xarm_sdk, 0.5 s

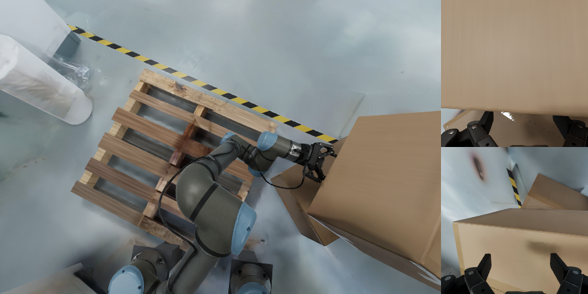R 281 -901 620, 57 30 -77, -76 56 -34, 88. L 472 -486 380, -22 -94 -24, -96 25 -11, 88. Camera 302 -106 1326, 21 8 -97, 12 -99 -6
right.set_servo_cartesian([281.0, -900.9, 619.7, -156.0, 32.8, -112.7])
right.set_gripper_position(850)
left.set_servo_cartesian([471.7, -485.5, 379.7, -156.6, -74.6, -127.2])
left.set_gripper_position(850)

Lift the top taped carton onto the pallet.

right.set_servo_cartesian([250.5, -928.9, 598.2, -152.3, 33.5, -112.1])
